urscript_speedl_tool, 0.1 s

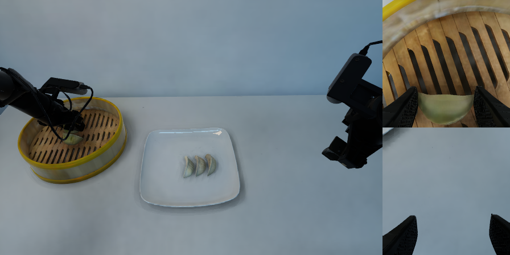R 263 329 304, -4 87 49, 64 -35 68, 69. L -348 472 503, 11 89 45, 96 1 -26, 53. Camera 513, -1 70 72, 100 2 0

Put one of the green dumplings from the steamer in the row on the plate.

speedl(in_tool([-0.030, -0.004, -0.009, -0.06, -0.02, 0.08]), a=5) # right
rq_move(76) # right
speedl(in_tool([0.000, 0.000, 0.000, 0.00, 0.00, 0.00]), a=5) # left
rq_move(142) # left
